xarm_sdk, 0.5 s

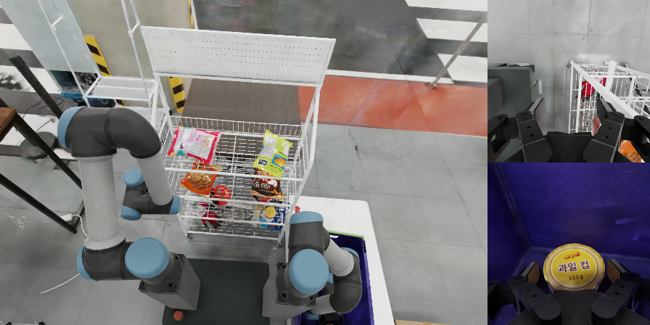R -100 -567 242, -86 -7 -50, -9 100 1, 85. L 347 406 763, 12 -2 -99, 99 5 12, 64. Camera -196 -40 1943, 57 2 -82, 8 -100 3
right.set_servo_cartesian([-100.4, -567.0, 242.3, 179.2, -60.0, -174.3])
right.set_gripper_position(847)
left.set_servo_cartesian([346.9, 406.3, 763.4, 173.0, 1.7, 92.8])
left.set_gripper_position(635)

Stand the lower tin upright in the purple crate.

right.set_servo_cartesian([-70.1, -565.2, 324.8, 164.2, -56.9, -158.0])
right.set_gripper_position(850)
left.set_servo_cartesian([346.8, 406.1, 763.3, 172.9, 1.7, 92.9])
left.set_gripper_position(633)
